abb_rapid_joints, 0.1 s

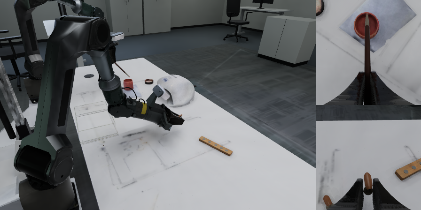R joints 40 120 -43 63 -57 -24, 407 -175 55, 88 -24 -42, -22 -97 9, 10. L joints 16 96 -65 -23 59 81, 338 318 144, 19 -24 -95, -82 -57 -2, 6. Camera 58 -661 458, 42 76 -50, 88 -48 0
T_ROB_R: MoveAbsJ [40.5,119.9,-43.0,63.0,-57.3,-23.9], vmax, fine, tool0;
T_ROB_R: g_MoveTo 9.6;
T_ROB_L: MoveAbsJ [16.2,96.0,-65.1,-23.4,59.1,81.4], vmax, fine, tool0;
T_ROB_L: g_MoveTo 6.0;

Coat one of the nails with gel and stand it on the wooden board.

T_ROB_R: MoveAbsJ [36.3,121.5,-47.7,72.2,-57.3,-26.6], vmax, fine, tool0;
T_ROB_R: g_MoveTo 0.2;
T_ROB_L: MoveAbsJ [17.5,97.3,-66.3,-24.1,60.5,82.5], vmax, fine, tool0;
T_ROB_L: g_MoveTo 0.0;
